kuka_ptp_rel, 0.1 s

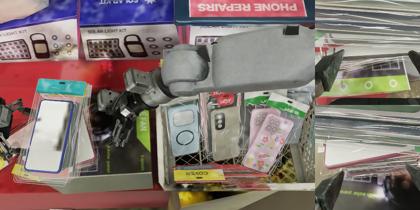R joints -135 -65 86 100 84 -11 -20, 413 158 359, -3 73 -68, 100 4 0, 88. L joints 122 33 -60 -76 -71 -30 77, 421 286 365, -17 -74 -65, -98 22 0, 88. Camera 117 62 1123, 39 -8 -92, -21 -98 0

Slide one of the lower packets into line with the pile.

R: PTP_REL {A1 -0.13, A2 -0.34, A3 0.26, A4 0.23, A5 0.75, A6 -0.45, A7 1.25}
L: PTP_REL {A1 -1.34, A2 -1.27, A3 0.78, A4 -1.69, A5 0.99, A6 1.60, A7 -1.68}
